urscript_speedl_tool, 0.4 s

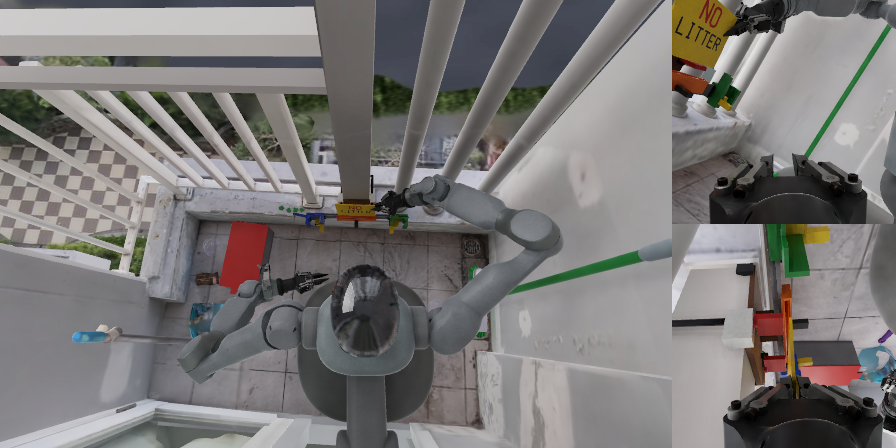R 43 1407 447, -70 72 2, -7 -4 -100, 4. L -139 1508 204, 98 5 20, 20 -53 -82, 21. Camera 1834, -6 96 27, 100 7 0

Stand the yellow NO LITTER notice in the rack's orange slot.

speedl(in_tool([0.024, -0.008, 0.016, 0.02, -0.13, -0.09]), a=5) # right
rq_move(255) # right
speedl(in_tool([0.001, 0.001, 0.001, 0.00, 0.00, 0.00]), a=5) # left
rq_move(204) # left
